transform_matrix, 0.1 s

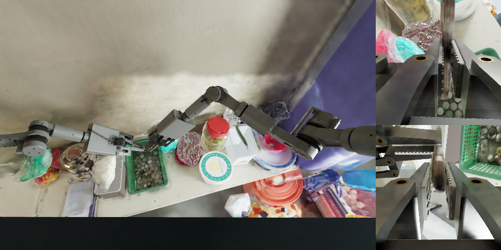R 392 143 328, -19 68 -71, 18 -68 -71, 11. L 404 195 299, 18 -68 -71, -95 6 -30, 7. Base. Head 0 54. Camera 61 1 943, 58 0 -81, 0 -100 1
right matrix: 0.965 0.181 -0.187 0.392 0.260 -0.682 0.683 0.143 -0.004 -0.709 -0.706 0.328; gripper: 0.011
left matrix: -0.248 -0.951 0.183 0.404 -0.731 0.059 -0.680 0.195 0.636 -0.303 -0.710 0.299; gripper: 0.007
base: 0.000 0.000 0.000
head: 0.000 0.947

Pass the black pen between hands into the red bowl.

right gripper: 0.000
left matrix: -0.247 -0.952 0.183 0.404 -0.731 0.058 -0.680 0.195 0.637 -0.302 -0.710 0.299; gripper: 0.046
head: 0.000 0.946
